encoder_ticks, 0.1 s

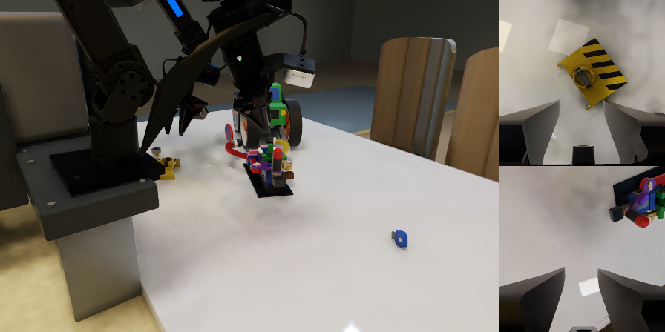R joints -7 65 30 -29 -3 40, 244 -271 220, 39 2 -92, 66 68 30, 31. L joints -13 127 72 -51 19 -28, 264 126 107, -39 -22 -90, -32 94 -10, 48. Camera -146 -737 383, 56 74 -37, 79 -61 0
1973,2793,2386,1718,2012,2499,31,1895,3492,2863,1463,2264,1724,48

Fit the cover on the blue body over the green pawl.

1971,2789,2387,1732,2014,2495,31,1880,3540,2877,1455,2270,1655,48
